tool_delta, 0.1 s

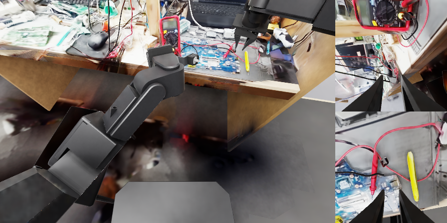R 269 350 487, 6 99 8, 91 -2 -42, 21. L -40 319 392, -30 35 89, 10 94 -33, 26. Base. Camera 411, 0 86 51, 100 0 0

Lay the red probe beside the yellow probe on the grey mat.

R503497501499501505502 L500500500500500500502 B500500500
